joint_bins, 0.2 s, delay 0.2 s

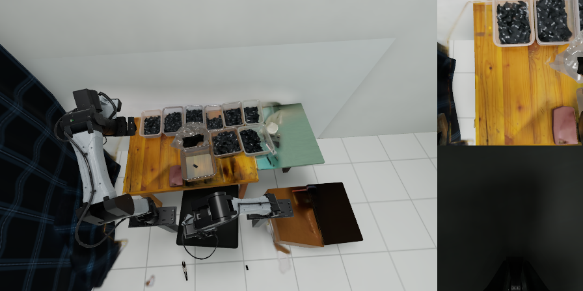R joints 100 142 50 17 10 32, -34 76 284, 12 28 -95, 92 -40 0, 11. L joints 14 76 99 -83 5 12, 275 316 799, 51 3 -86, 2 -100 -3, 98. Camera -178 -47 1428, 49 -1 -87, -6 -100 -2

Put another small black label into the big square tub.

128 116 125 116 128 128 15 128 128 128 128 128 128 255
